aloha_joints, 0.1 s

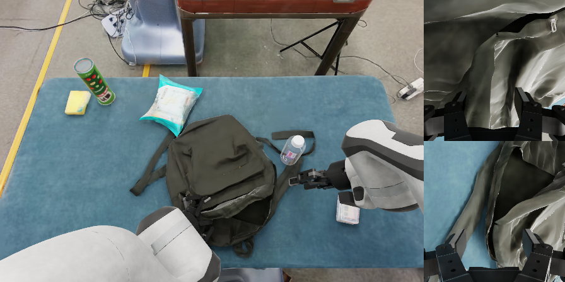R joints -10 -2 -9 -151 46 128 84, 382 -271 131, 4 59 -81, 5 81 59, 60. L joints -17 3 -18 -159 -163 153 -24, 326 2 76, 48 -51 -71, 88 36 32, 45. Camera 207 -12 867, 40 0 -92, -3 -100 -1
[-0.295, 0.056, -0.316, -2.781, -2.838, 2.666, -0.413, 0.53, -0.181, -0.028, -0.153, -2.639, 0.800, 2.241, 1.462, 0.71]

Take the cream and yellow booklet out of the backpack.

[-0.312, -0.002, -0.336, -2.784, -2.875, 2.726, -0.485, 0.53, -0.181, -0.028, -0.153, -2.639, 0.800, 2.241, 1.462, 0.71]
